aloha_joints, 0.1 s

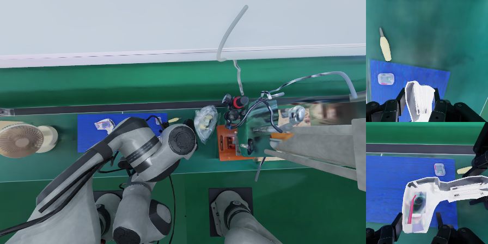R joints -30 -40 106 -151 46 168 33, 287 92 115, 51 4 -86, 8 -100 0, 52. L joints -40 8 -4 -136 12 135 26, 346 4 113, -3 20 -98, -99 -17 0, 43. Camera 370 -65 797, 8 -1 -100, -2 -100 1
[-0.702, 0.141, -0.071, -2.381, 0.205, 2.350, 0.460, 0.49, -0.525, -0.697, 1.850, -2.628, 0.805, 2.935, 0.573, 0.59]

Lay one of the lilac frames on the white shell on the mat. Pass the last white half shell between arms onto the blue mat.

[-0.702, 0.143, -0.070, -2.381, 0.205, 2.353, 0.459, 0.04, -0.513, -0.700, 1.839, -2.629, 0.803, 2.927, 0.576, 0.99]
